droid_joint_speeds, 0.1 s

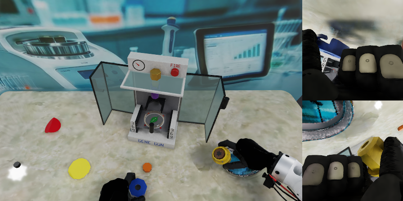R joints -88 -25 53 -81 -27 -34 -19, 405 -283 84, 4 77 -63, -100 0 -6, 44, tips -44 -95 214, -42 -162 211, -15 -109 143, -2 -110 132, 8 -111 124. L joints 123 -75 -63 -105 69 18 9, 312 42 23, 36 -68 -64, 88 47 -1, 52, tips -36 92 212, -39 169 211, -10 112 139, 3 112 130, 13 114 120. Camera 74 -14 715, 70 0 -72, -1 -100 0

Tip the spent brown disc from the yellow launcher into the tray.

[0.52, 0.04, -0.04, 0.52, -0.60, -0.42, 0.35, 0.72, 0.000, 0.000, 0.000, 0.000, 0.000, 0.000, 0.000, 0.000, 0.000, 0.000, 0.000, 0.000, 0.000, 0.000, 0.000, -0.04, -0.03, 0.00, 0.14, -0.01, -0.03, 0.07, 0.59, 0.000, 0.000, 0.000, 0.000, 0.000, 0.000, 0.000, 0.000, 0.000, 0.000, 0.000, 0.000, 0.000, 0.000, 0.000]
